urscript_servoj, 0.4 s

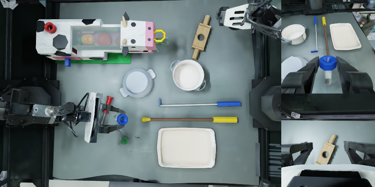R joints -47 -17 36 -15 38 50, 286 -238 176, 50 26 -82, 11 -97 -23, 62. L joints -9 -22 56 -123 -4 -60, -52 100 167, -10 -82 -56, -99 11 1, 33. Camera 9 3 859, 3 5 -100, 0 -100 -5
servoj([-0.8259, -0.3054, 0.6348, -0.2589, 0.6636, 0.8721]) # right
rq_move(0) # right
servoj([-0.1621, -0.3854, 0.9703, -2.1409, -0.0613, -1.0463]) # left
rq_move(117) # left

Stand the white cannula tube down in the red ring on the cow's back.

servoj([0.2685, -0.5112, 1.0670, -1.7391, 0.3790, -1.2344]) # left
rq_move(255) # left
